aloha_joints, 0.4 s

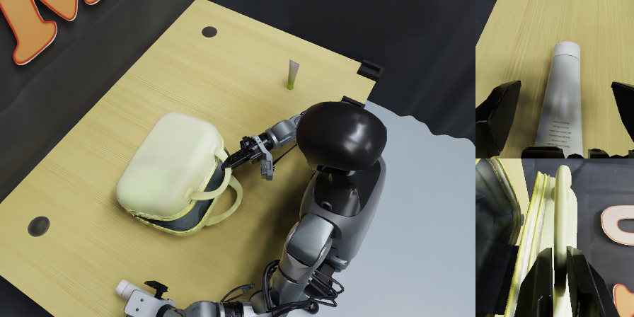R joints -39 -41 39 -31 -46 -3 19, 260 53 194, 44 89 -10, 2 11 99, 9. L joints -10 49 44 6 -19 53 -37, 269 419 81, 80 10 -59, 15 -99 4, 76. Camera 31 354 967, 25 -39 -89, -84 -54 0
[-0.166, 0.848, 0.774, 0.100, -0.338, 0.925, -0.653, 0.93, -0.681, -0.722, 0.687, -0.533, -0.802, -0.056, 0.332, 0.11]

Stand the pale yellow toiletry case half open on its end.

[-0.166, 0.848, 0.774, 0.100, -0.338, 0.925, -0.653, 0.93, -0.677, -0.720, 0.670, -0.535, -0.780, -0.044, 0.335, 0.00]
